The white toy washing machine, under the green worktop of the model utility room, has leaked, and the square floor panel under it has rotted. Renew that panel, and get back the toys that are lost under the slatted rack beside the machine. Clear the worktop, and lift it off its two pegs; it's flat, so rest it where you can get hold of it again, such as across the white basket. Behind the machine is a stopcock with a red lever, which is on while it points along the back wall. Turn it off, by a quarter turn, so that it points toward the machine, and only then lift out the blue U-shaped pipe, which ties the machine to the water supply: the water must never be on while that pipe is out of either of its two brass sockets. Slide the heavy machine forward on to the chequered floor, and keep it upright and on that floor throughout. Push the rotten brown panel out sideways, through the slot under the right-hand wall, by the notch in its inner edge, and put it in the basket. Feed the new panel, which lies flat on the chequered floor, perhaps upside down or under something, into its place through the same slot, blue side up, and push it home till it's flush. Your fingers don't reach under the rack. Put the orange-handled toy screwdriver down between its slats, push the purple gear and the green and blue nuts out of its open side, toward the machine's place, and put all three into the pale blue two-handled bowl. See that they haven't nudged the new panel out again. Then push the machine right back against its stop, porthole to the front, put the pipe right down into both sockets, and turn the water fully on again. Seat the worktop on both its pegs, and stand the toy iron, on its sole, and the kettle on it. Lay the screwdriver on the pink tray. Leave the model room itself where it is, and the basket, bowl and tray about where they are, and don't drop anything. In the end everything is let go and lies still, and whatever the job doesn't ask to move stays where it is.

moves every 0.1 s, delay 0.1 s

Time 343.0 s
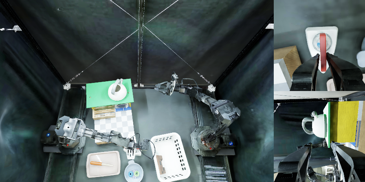C563 R533751382401499515499600501036 L499798290522598500499500400012

L500499499500500500489
L500499499500500500489
L500491499
L500482500
L501474499
L504468499
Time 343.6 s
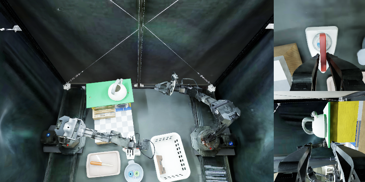C563 R533751382401499515499600501036 L497797290518598500500500400011

L508471499499500496490
L508479498499500496490
L507486498499501496490
L506487498499501496490
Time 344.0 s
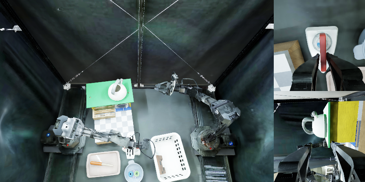C563 R533751382401499515499600501036 L497793290518598500500500400011

L505487499500501496490
L506488499500501496490
L506490499500501497490
L504494499
